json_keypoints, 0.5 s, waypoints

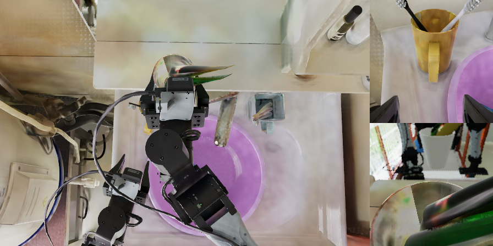R 504 26 386, 97 5 -22, 5 -100 -1, 72. L 367 129 109, 92 -21 -32, -25 -97 -7, 57. Camera 290 -2 1139, 17 1 -99, 1 -100 -1
{"right": {"points": [387.3, 20.1, 413.3, 502.0, 71.6, 386.9, 506.2, -20.3, 385.9]}, "left": {"points": [255.9, 154.4, 147.3, 357.1, 91.3, 106.2, 376.2, 166.1, 111.2]}}

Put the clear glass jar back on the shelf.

{"right": {"points": [437.3, 32.0, 381.0, 553.4, 77.2, 354.4, 555.0, -7.8, 353.0]}, "left": {"points": [255.7, 155.0, 147.1, 356.5, 91.5, 105.8, 375.9, 166.6, 110.6]}}
